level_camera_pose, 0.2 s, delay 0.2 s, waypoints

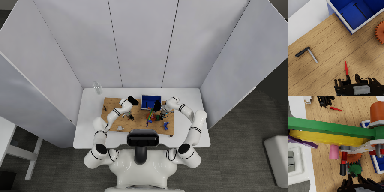R 166 1353 547, -17 98 4, 24 0 97, 21. L -100 1363 547, 3 99 10, 79 4 -61, 20. Camera 1510, 2 87 48, 100 -2 0
R541838387483598504524500597021 L475841387503599510579504439020

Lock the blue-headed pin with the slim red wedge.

R541838387483599504524500597021 L473842388500600501584500446019
